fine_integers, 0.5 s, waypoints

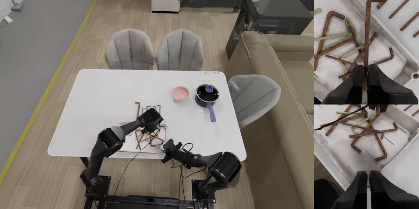R 203 -80 54, 48 50 -72, 72 -69 0, 2. L 314 7 76, 9 6 -99, 65 -76 1, 5. Camera -140 -42 1045, 56 2 -83, 4 -100 0
20283,-7961,5351,-24555,-10533,-9863,188,31424,707,7638,-29158,-10868,-1672,514

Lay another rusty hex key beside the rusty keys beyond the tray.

20190,-8061,5177,-24630,-10571,-9728,252,41109,-5530,6924,-32225,-1226,-4555,0
